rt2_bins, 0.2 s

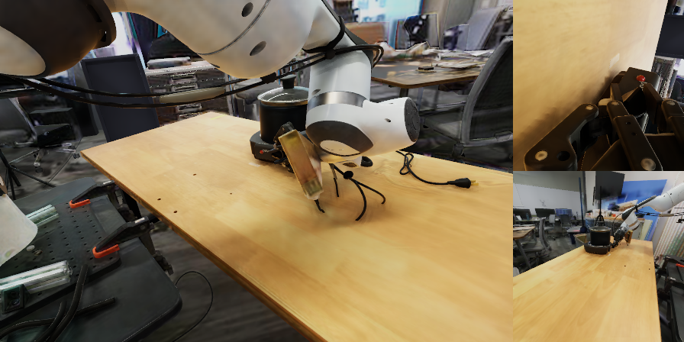R 574 -76 47, -5 90 -43, -12 42 90, 28. Camera 148 -569 337, 53 72 -45, 78 -62 -9

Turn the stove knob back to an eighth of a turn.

0 128 128 128 112 123 128 254
